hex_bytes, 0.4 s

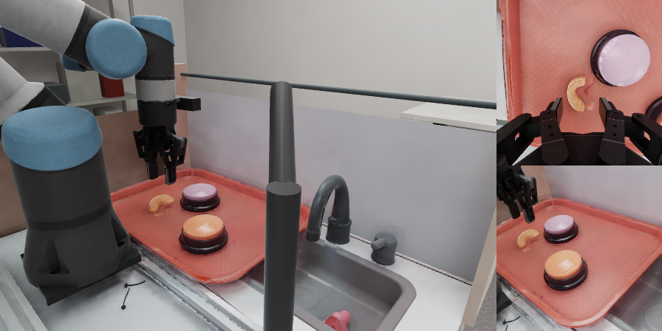R -183 265 644, -2 100 -6, 82 -2 -57, 45. Camera 404, 0 36 93, 100 0 0

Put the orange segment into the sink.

7F87E38A97FF80280A795
